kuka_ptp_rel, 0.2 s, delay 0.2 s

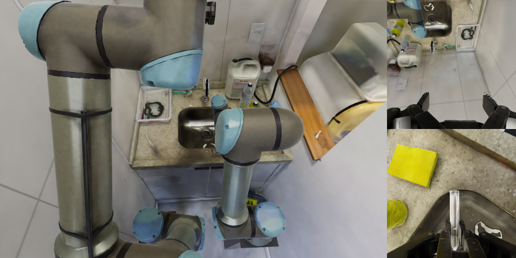R joints 90 -67 120 -147 -107 -35, 511 -169 45, 5 -29 -96, -57 78 -26, 15. L joints -101 -72 -61 -93 100 -2, 367 68 789, 71 6 -71, 2 100 10, 88. Camera -123 48 1062, 55 -1 -84, -4 -100 -2

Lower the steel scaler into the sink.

R: PTP_REL {A1 0.52, A2 9.24, A3 -2.86, A4 -6.32, A5 0.44, A6 -0.75}
R: GRIP(0.2)
